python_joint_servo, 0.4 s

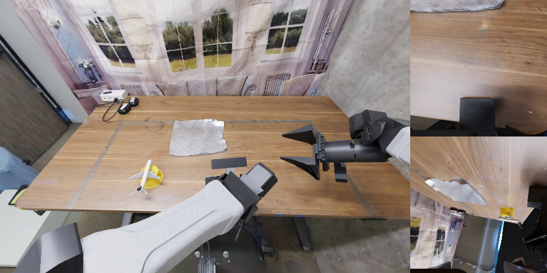R joints -17 106 89 -58 -54 92, 412 -204 216, 38 74 -56, -93 30 -23, 74. L joints -50 110 83 -43 -28 -51, 301 -32 60, 55 8 -83, 11 -99 -2, 74. Camera 112 24 572, 69 2 -72, 1 -100 -1
right.servo_j([-0.294, 1.854, 1.551, -1.011, -0.947, 1.601])
right.gripper.move(0.074)
left.servo_j([-0.876, 1.925, 1.442, -0.748, -0.491, -0.893])
left.gripper.move(0.074)

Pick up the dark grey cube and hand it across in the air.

left.servo_j([-0.844, 1.963, 1.402, -0.652, -0.478, -0.861])
